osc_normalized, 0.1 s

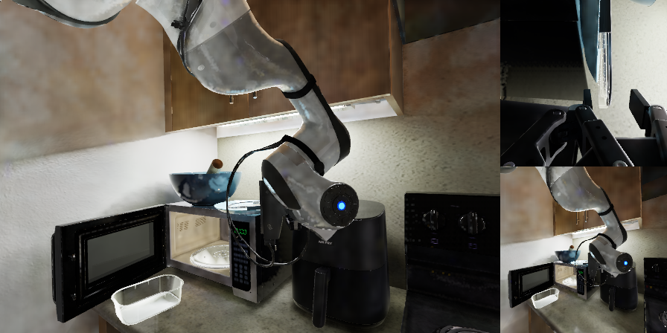R 714 -120 314, 87 47 -13, 12 7 99, 42. Camera 6 -293 425, 93 37 0, 37 -93 -2

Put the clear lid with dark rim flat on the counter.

[0.000, 0.000, 0.000, 0.000, 0.000, 0.000, 0.06]
